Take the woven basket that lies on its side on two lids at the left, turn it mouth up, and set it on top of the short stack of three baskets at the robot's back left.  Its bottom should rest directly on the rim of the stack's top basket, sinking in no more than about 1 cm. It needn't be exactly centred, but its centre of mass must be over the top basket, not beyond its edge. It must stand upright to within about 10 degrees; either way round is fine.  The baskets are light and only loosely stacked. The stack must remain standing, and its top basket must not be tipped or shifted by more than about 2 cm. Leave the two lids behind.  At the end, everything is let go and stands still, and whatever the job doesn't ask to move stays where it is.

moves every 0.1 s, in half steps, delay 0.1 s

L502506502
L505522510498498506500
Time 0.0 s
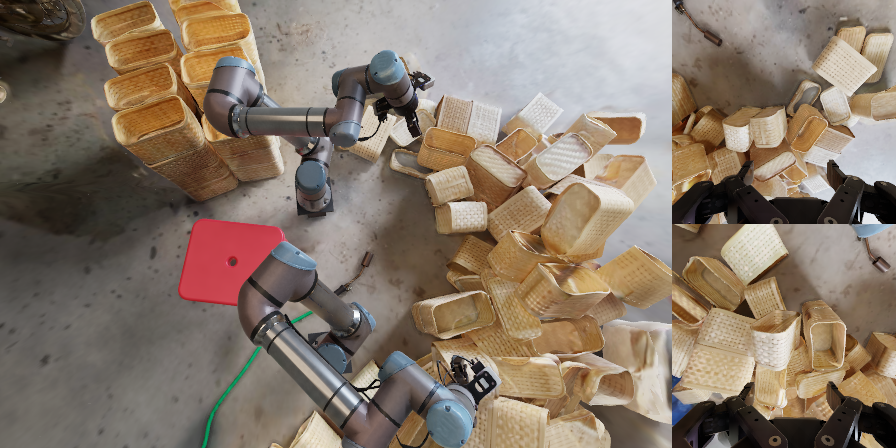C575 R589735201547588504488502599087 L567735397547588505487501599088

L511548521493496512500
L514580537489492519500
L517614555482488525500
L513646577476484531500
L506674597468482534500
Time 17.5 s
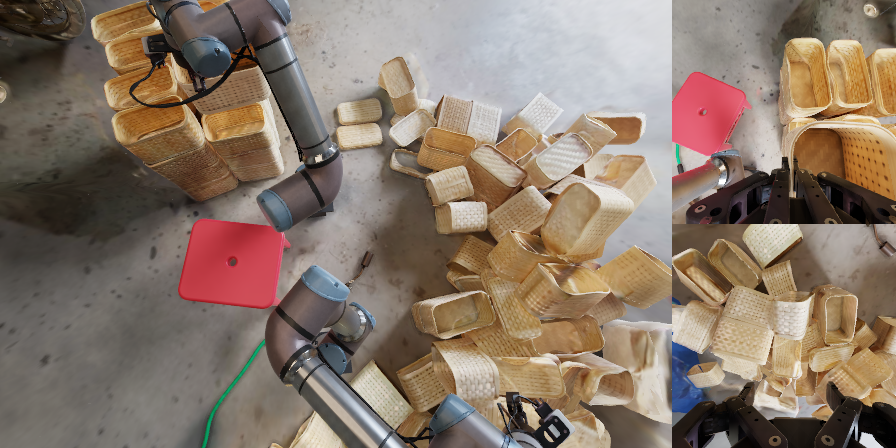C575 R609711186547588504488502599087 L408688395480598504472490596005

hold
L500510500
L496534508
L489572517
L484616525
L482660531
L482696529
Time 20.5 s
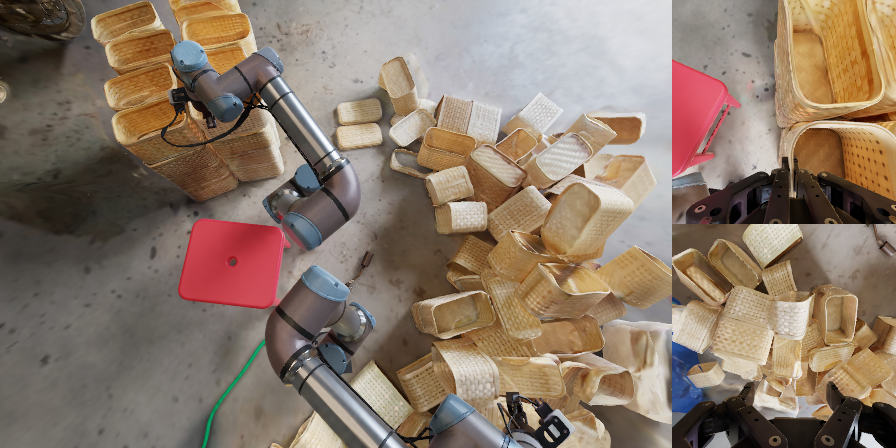C575 R609711186547588504488502599087 L397737399481598505472490596005

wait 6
L498502500
L496504500
L496506502
L494506502
L494508502
L494508500
L494508500
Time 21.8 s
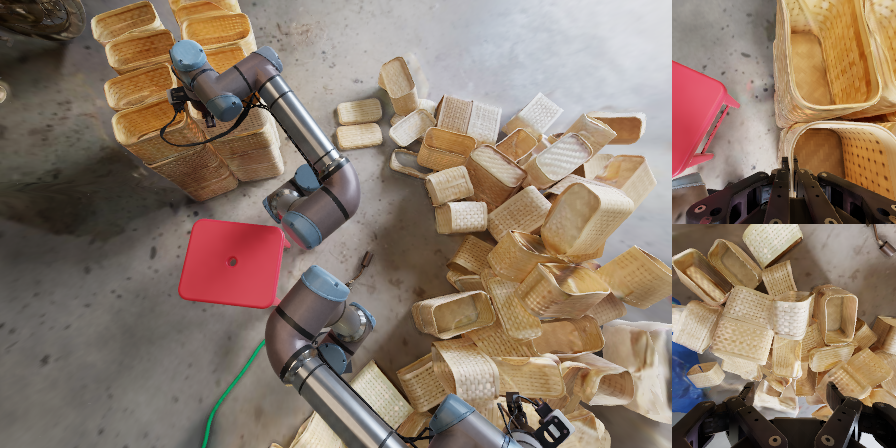C575 R609711186547588504488502599087 L396737400481598505472490596005

L494508500
L494508500
L494508502
L494508502
L494508502
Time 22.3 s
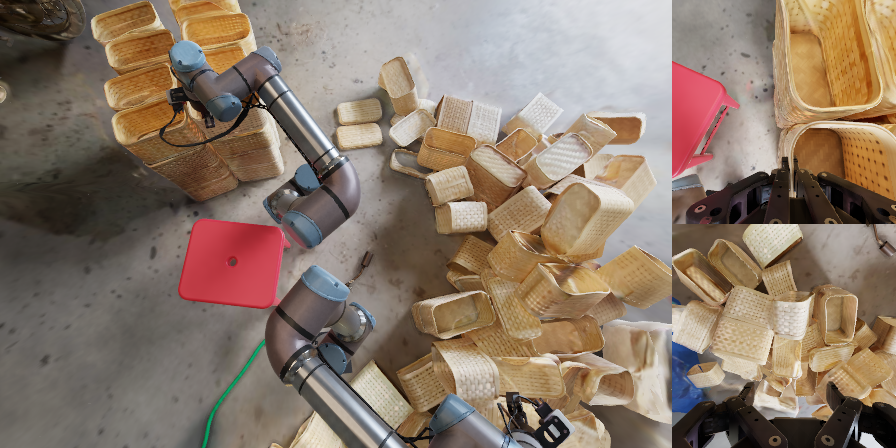C575 R609711186547588504488502599087 L395738400481598505472490596005

L496508500
L498508500
L498510498
L500510498
L500512498
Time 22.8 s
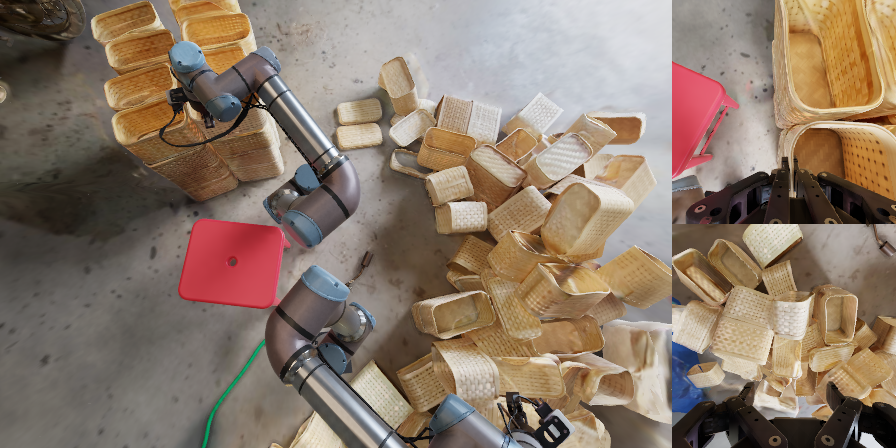C575 R609711186547588504488502599087 L395739400481598505472490596005

L500508498
L500508498
L500508500
L500510500
L500510500
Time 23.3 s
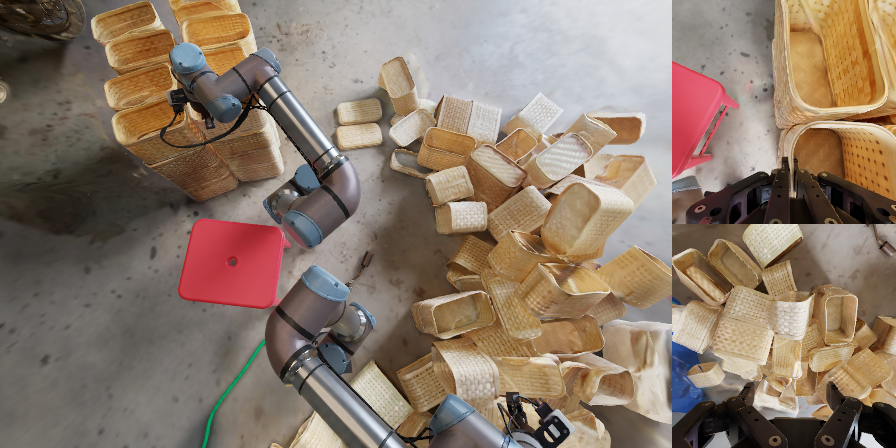C575 R609711186547588504488502599087 L395740400481598505472490596005

L500510500
L500508498
L500510498
L500500500
hold
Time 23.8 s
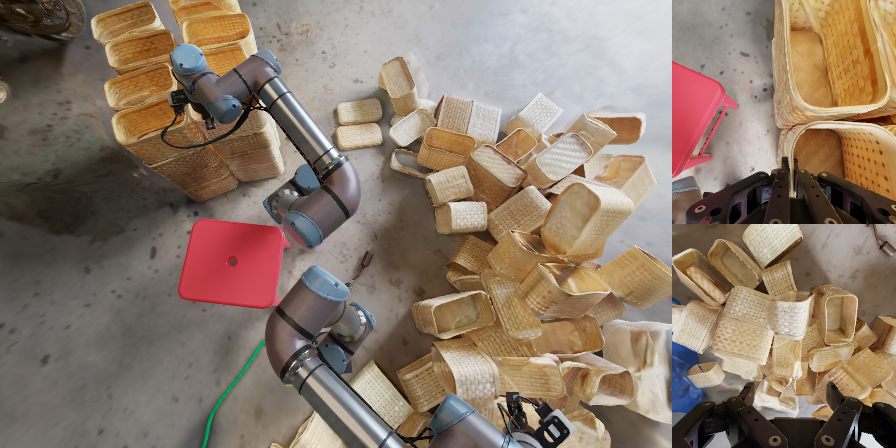C575 R609711186547588504488502599087 L394740400481598505472489595005

hold
L498496498
L498496498
hold
hold
hold
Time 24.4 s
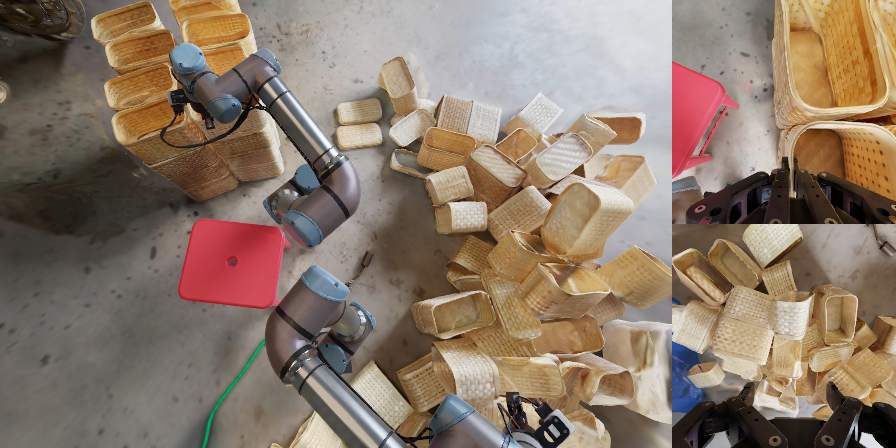C575 R609711186547588504488502599087 L394740400481598505472490596005

hold
hold
L500500500500500500539
L500500500500500500539
L500500502500500500539
L500500502500500500539
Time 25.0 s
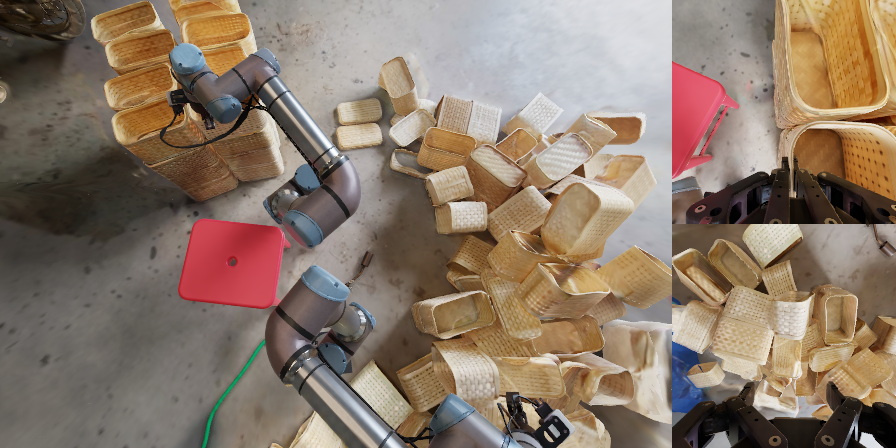C575 R609711186547588504488502599087 L394740400481598505472490596009

L500500502500500500530
L502502500500500500514
L502502500
L502502500
L502502500
L500502500
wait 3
L502476498
L506450496
L510412495
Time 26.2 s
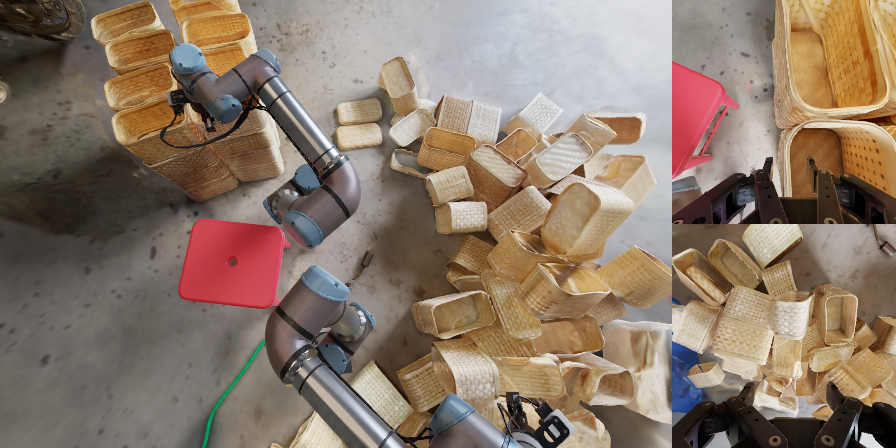C575 R609711186547588504488502599087 L394739400481598505472490596044

L514380493
L515378491
L513384491
L510416493
L506446496
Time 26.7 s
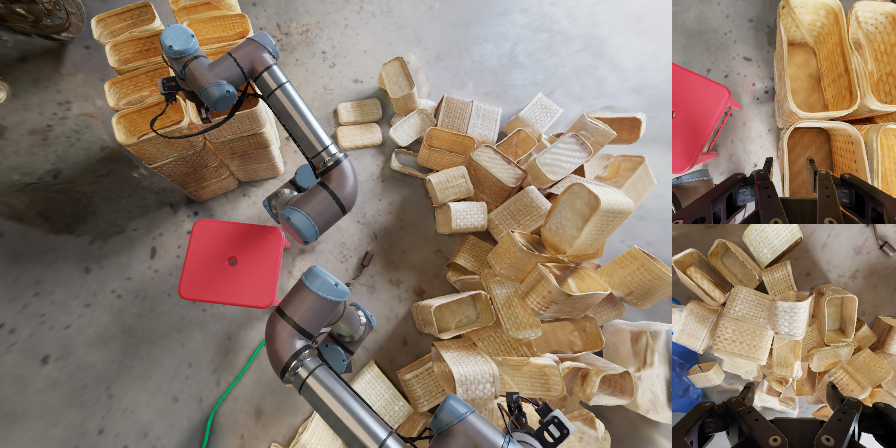C575 R609711186547588504488502599087 L396724399481598505472490596044

L504470498
L502484500
L500492500
L500496500
hold
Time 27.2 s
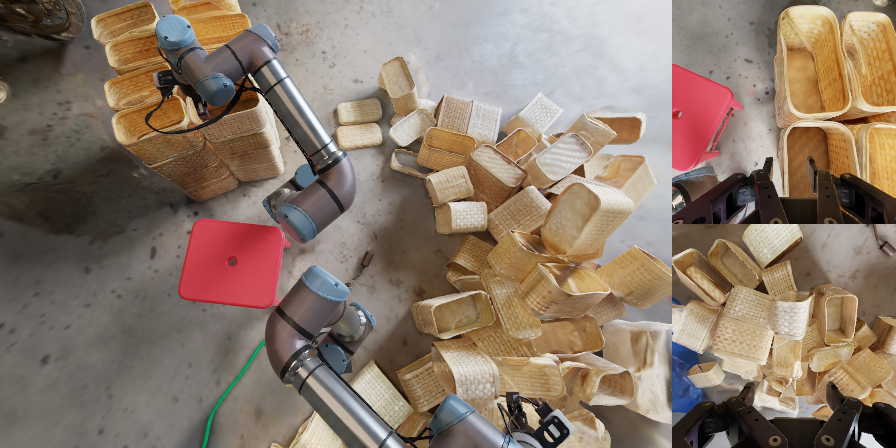C575 R609711186547588504488502599087 L397719399481598505472490596044

hold
hold
hold
hold
hold
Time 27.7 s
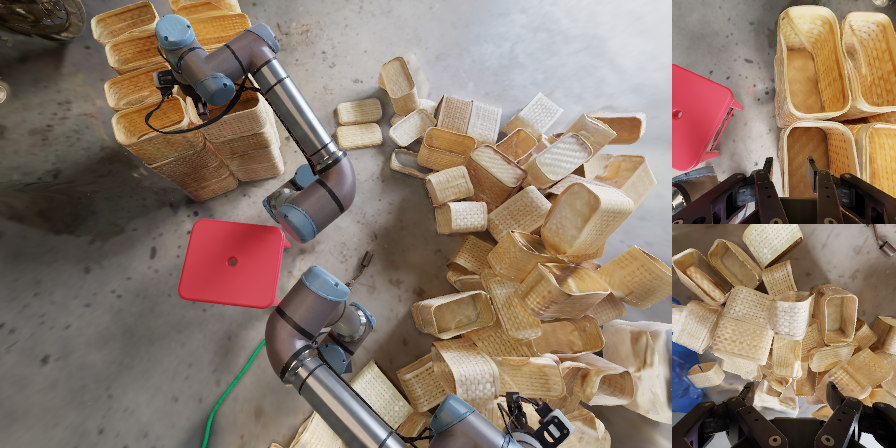C575 R609711186547588504488502599087 L397719399481598505472490596044

hold
hold
hold
hold
hold
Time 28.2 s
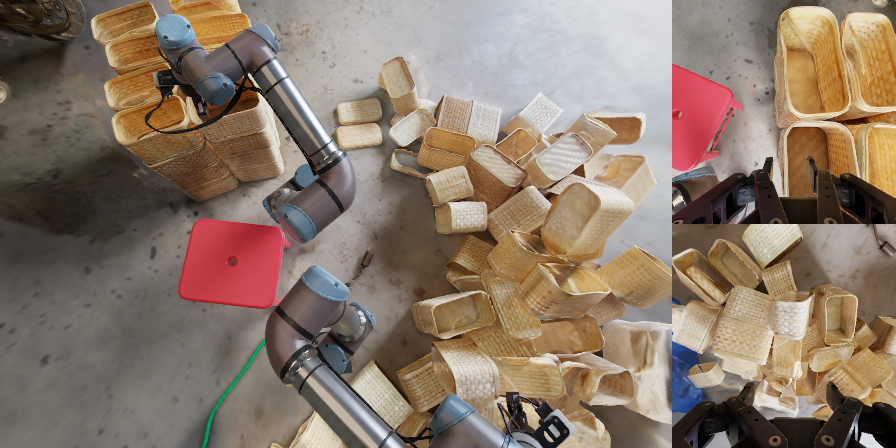C575 R609711186547588504488502599087 L397719399481598505472490596044

hold
hold
hold
hold
hold
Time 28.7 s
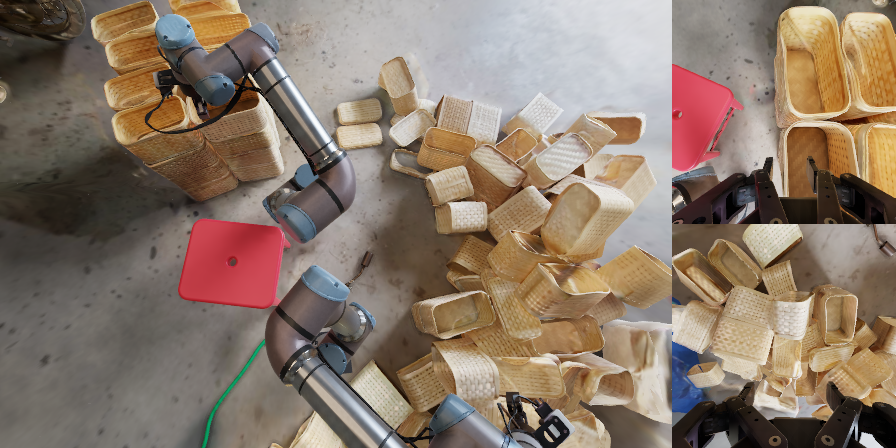C575 R609711186547588504488502599087 L397719399481598505472490596044

done
